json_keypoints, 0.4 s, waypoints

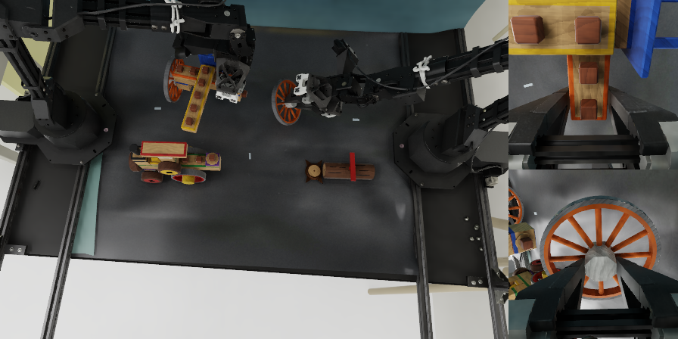R 80 -91 91, 16 74 -66, 1 -67 -75, 27. L 84 52 146, 1 7 -100, 99 -16 0, 31. Camera -307 -14 811, 27 1 -96, 7 -100 1
{"right": {"points": [61.3, -179.7, 169.5, 80.2, -75.4, 108.6, 80.7, -106.9, 73.2]}, "left": {"points": [83.0, 43.3, 266.1, 109.4, 47.8, 146.4, 59.0, 55.9, 146.4]}}

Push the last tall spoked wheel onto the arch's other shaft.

{"right": {"points": [53.6, -159.5, 157.9, 74.7, -40.9, 156.1, 74.8, -42.9, 136.2]}, "left": {"points": [83.2, 43.2, 266.1, 94.2, 50.2, 146.4, 74.5, 53.4, 146.4]}}
